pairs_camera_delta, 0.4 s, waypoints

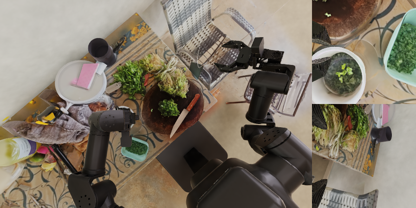R 295 -249 768, -75 -31 58, 43 -90 8, 95. L -139 80 895, 1 6 100, -100 3 1, 24. Camera 1027, 0 -6 -100

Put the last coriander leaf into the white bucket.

L: position x=+94 y=-38 z=+16 rotation rx=-0.1 ry=+0.3 rz=+16.2 grip=-1
